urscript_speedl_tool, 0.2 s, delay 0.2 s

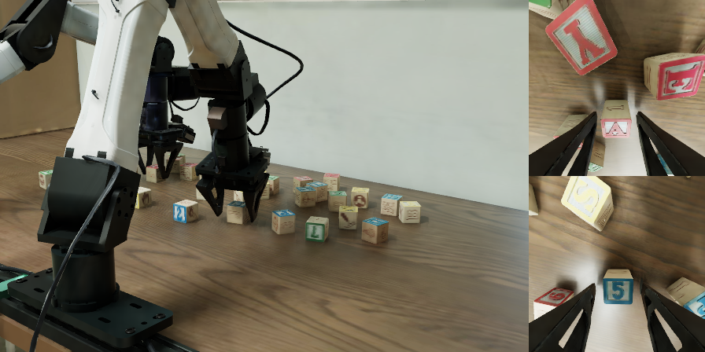R -44 321 988, 6 97 23, 92 3 -38, 59. L -221 319 1247, -1 100 -2, 82 0 -57, 51. Camera 341, 0 25 97, 100 -1 0

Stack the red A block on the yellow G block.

speedl(in_tool([0.007, 0.001, 0.002, -0.01, -0.94, 0.01]), a=5) # right
rq_move(104) # right
speedl(in_tool([0.000, 0.000, 0.000, 0.00, 0.00, 0.00]), a=5) # left
rq_move(127) # left
